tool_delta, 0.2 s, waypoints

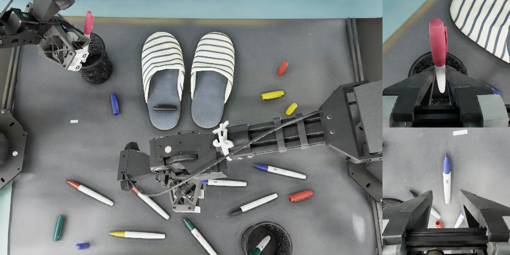R 15 714 99, 30 95 -4, 6 2 100, 32. L -235 644 388, 45 79 41, 67 0 -74, 10. Camera 784, -1 96 28, 100 1 0

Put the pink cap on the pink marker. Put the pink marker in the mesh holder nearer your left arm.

R501502502500494501501 L486497515501498500490
